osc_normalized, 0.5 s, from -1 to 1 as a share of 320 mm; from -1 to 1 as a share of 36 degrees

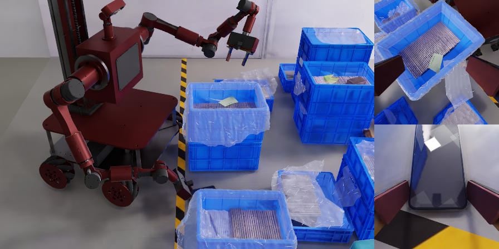R 483 -154 18, 46 34 -82, 59 -81 0, 79. L 549 361 568, -17 -52 -84, -95 32 -1, 92. Camera 959 -1534 1463, -28 78 -56, 94 34 0

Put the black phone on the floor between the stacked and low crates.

[0.000, 0.000, 0.001, 0.000, 0.000, 0.000, 0.04, 0.003, 0.016, 0.005, -0.019, 0.010, -0.001, -1.00]
